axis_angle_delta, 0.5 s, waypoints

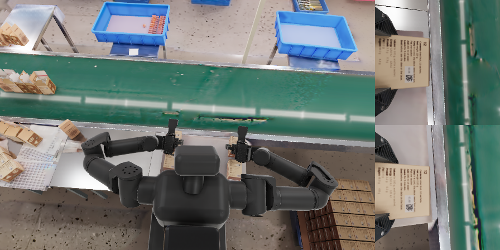R 361 -249 152, 50 -3 -87, -7 -100 -1, 68. L 379 115 151, 50 -4 -86, -7 -100 0, 69. Camera -185 15 1343, 49 2 -87, 7 -100 1

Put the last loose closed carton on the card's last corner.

right position: -1.5 -0.4 -2.3; rotation: -0.21 0.86 0.47 0.7; gripper: 5.7
left position: -1.1 0.1 -2.1; rotation: 0.00 0.00 1.00 0.4; gripper: 5.8
